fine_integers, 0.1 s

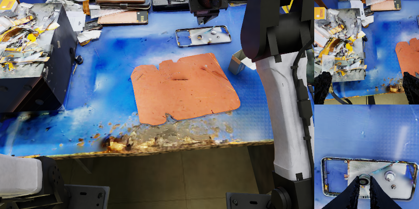R 534 -88 53, 24 6 -97, 18 -98 -2, 16. L 275 273 318, 49 -1 -87, 0 -100 1, 94. Camera -82 -3 545, 53 6 -85, 6 -100 -3
53422,-8781,5276,-30658,-2697,-3827,1551,27518,27341,31793,30263,113,8005,9400

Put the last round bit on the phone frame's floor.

53293,-9787,4700,-30936,-2204,-3605,1130,27507,27345,31800,30261,119,8005,9400
